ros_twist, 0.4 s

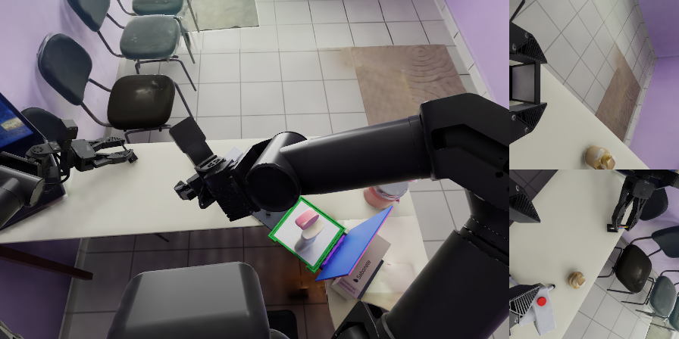R 390 50 277, 48 36 -80, 60 -80 0, 73. L 604 329 61, 51 -64 -58, -78 -62 1, 48. Camera 81 -72 919, 45 -2 -89, -4 -100 0

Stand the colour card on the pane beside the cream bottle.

right_twist: {linear: {x: -0.001, y: 0.000, z: 0.000}, angular: {x: 0.00, y: 0.00, z: 0.00}}
right_gripper: {position: 0.074}
left_twist: {linear: {x: 0.001, y: -0.001, z: 0.034}, angular: {x: 0.00, y: 0.00, z: 0.00}}
left_gripper: {position: 0.004}
